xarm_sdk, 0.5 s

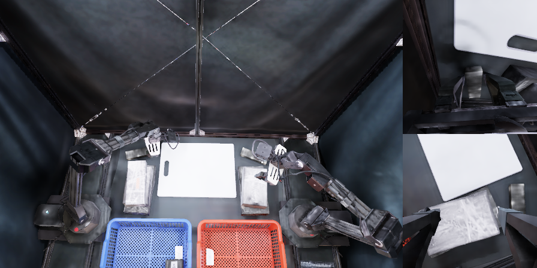R 171 -251 238, 18 44 -88, 93 -37 0, 60. L 328 235 17, -6 16 -99, -96 -27 1, 42. Camera -211 -1 1255, 46 -2 -89, 1 -100 3
right.set_servo_cartesian([170.6, -251.2, 238.3, 179.8, -28.6, 68.1])
right.set_gripper_position(850)
left.set_servo_cartesian([328.3, 234.5, 17.5, 179.1, 9.8, -74.7])
left.set_gripper_position(595)

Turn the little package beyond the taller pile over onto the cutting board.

right.set_servo_cartesian([170.4, -251.1, 238.1, 179.8, -28.5, 68.2])
left.set_servo_cartesian([330.1, 232.2, 24.1, 179.3, 9.4, -74.6])
left.set_gripper_position(495)
